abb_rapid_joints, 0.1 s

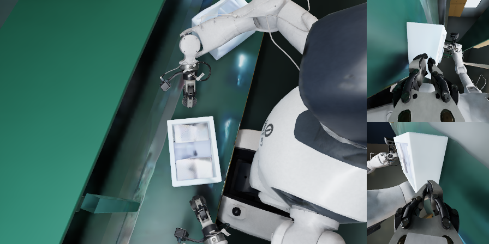R joints -17 -42 -7 -71 42 -24 66, 367 -138 101, -25 80 -55, 26 -49 -83, 0. L joints 129 -26 -74 -112 -31 -25 -10, 233 209 99, 61 -71 -37, 27 -25 93, 0. Camera 285 204 1091, 8 -26 -96, -95 -30 0
T_ROB_R: MoveAbsJ [-17.3,-42.0,-6.5,-70.5,41.5,-23.7,65.6], vmax, fine, tool0;
T_ROB_R: g_MoveTo 0.0;
T_ROB_L: MoveAbsJ [129.0,-25.7,-74.1,-112.5,-31.4,-24.7,-10.4], vmax, fine, tool0;
T_ROB_L: g_MoveTo 0.0;

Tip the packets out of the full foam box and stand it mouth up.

T_ROB_R: MoveAbsJ [-19.3,-41.1,-6.1,-71.0,41.4,-26.2,62.1], vmax, fine, tool0;
T_ROB_L: MoveAbsJ [129.7,-25.5,-73.9,-113.7,-34.0,-22.6,-10.0], vmax, fine, tool0;
